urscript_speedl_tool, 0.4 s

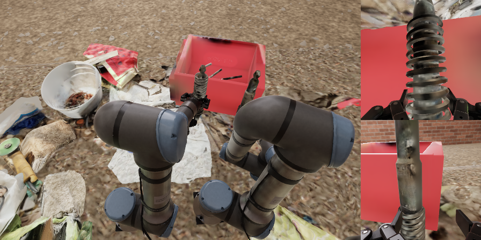R 356 787 578, 4 34 94, 100 2 -5, 88. L 88 771 673, 36 42 84, -92 1 39, 64. Camera 982, -1 83 56, 100 2 0

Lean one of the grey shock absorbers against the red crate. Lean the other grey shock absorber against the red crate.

speedl(in_tool([0.002, 0.006, -0.003, 0.01, 0.00, 0.00]), a=5) # right
rq_move(0) # right
speedl(in_tool([-0.003, -0.048, 0.005, 0.03, -0.02, 0.01]), a=5) # left
rq_move(184) # left
